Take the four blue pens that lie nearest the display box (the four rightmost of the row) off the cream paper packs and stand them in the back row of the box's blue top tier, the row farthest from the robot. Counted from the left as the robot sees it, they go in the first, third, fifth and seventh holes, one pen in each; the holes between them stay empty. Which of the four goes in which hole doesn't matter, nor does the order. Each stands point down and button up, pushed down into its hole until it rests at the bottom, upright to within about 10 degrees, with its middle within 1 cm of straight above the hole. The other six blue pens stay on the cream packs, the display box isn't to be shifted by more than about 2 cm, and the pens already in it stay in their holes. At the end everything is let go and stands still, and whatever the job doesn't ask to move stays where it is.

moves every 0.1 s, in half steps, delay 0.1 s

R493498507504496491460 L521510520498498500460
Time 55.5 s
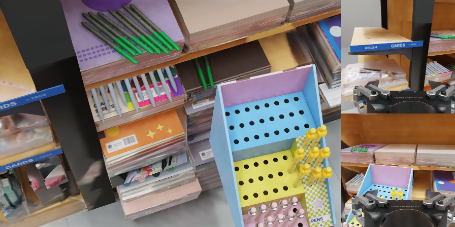C563 R582728347451528583587502550104e633738200 L423732311501528596600499499103e449738157

R485496514508492481460 L539520540496494499460
R481494515508492479460e562458530 L555516545498496500460e464498520
R483494517508492479460e567448531 L555516545498498500460e452490519
R479498512508490477465 L559524544494498499467
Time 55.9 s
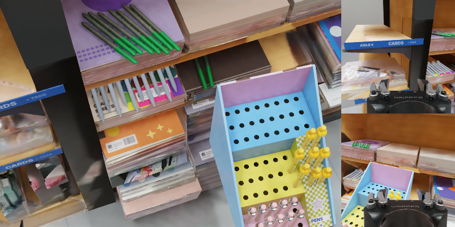C563 R580726350452530582584489553057e641733205 L429736318496530595600499504055e445739161

R481498513508492479478 L555520543496498497480
R481498515506492479491e548456539 L555514545498498500493e463512546
R481494517508490477500e555446545 L554520549496496499500e453508554
R481498513508490479500 L557518545498498500500
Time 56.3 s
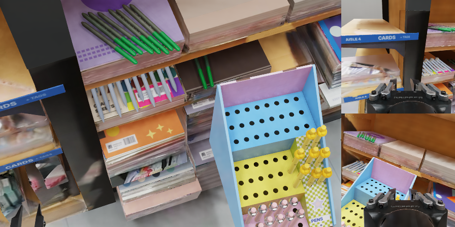C563 R576725353452533581577472557028e650725212 L438741327493533594600499508029e439743170

R485500514508492479500 L553520544496498499500
R483496517508492479500 L550524546496496499500e485528570
R483494517508492479500e538448548 L548518546498496498500e479518569
R483496515508492479500e538438550 L552524546496496499500
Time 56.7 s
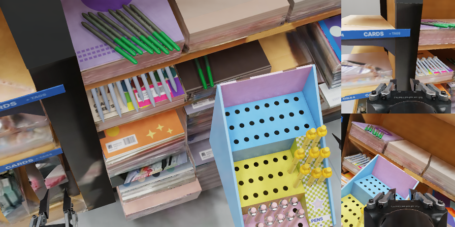C563 R572725355452535580569459559028e657719220 L447744335490535593599499512029e436747181

R481498515506490477500 L552524548496496499500
R485498515506492479500 L550522546496496497500e504522574
R487496516508492479500 L546522545496496499500e496516575
R483496517508492477500 L552522548496496501500
